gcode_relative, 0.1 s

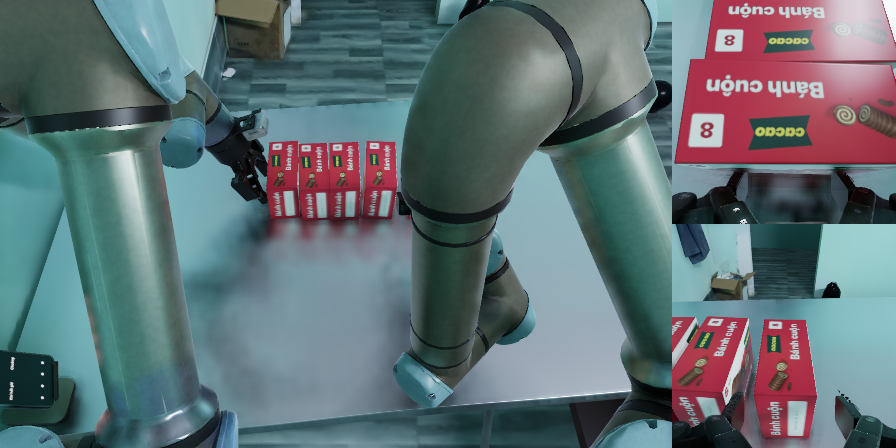R 535 -177 106, 81 0 -58, 1 -100 1, 76. L 618 137 31, 0 -43 -91, -100 -1 0, 71. Camera -107 -5 859, 60 0 -80, 0 -100 -1

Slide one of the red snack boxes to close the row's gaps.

T1 G91 G1 X0.0 Y0.0 Z0.0 A0.0 B0.0 C0.0 S75.7
T2 G91 G1 X-0.1 Y-9.6 Z-0.2 A0.0 B0.0 C0.0 S70.3
